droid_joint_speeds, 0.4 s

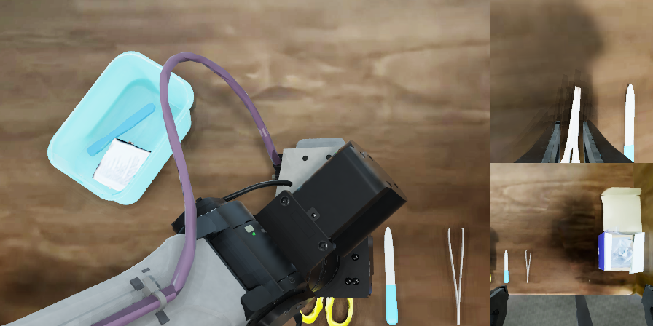R joints 15 75 92 -80 8 13, 275 -260 309, 46 -2 -89, -1 -100 2, 90. L joints -50 116 71 -24 -1 -49, 280 -23 21, 24 -26 -94, -5 -97 26, 15. Camera 148 -2 700, 30 8 -95, 2 -100 -8

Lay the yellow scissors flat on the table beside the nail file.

[0.00, 0.00, 0.00, 0.00, 0.00, 0.00, 0.00, 0.00, 0.00, 0.00, 0.01, 0.00, 0.00, 0.88]
